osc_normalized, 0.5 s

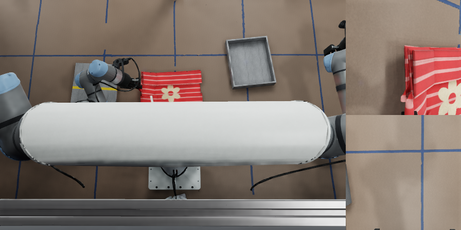R 456 -765 250, -6 2 -100, -2 -100 -2, 89. L 391 184 59, 0 -53 -85, 3 -85 53, 12. Camera -155 -6 1602, 25 1 -97, -1 -100 -1

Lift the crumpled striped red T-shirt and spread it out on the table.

[0.000, 0.000, 0.000, 0.000, 0.000, 0.000, -1.00, -0.001, 0.019, -0.027, -0.019, 0.004, -0.005, 1.00]
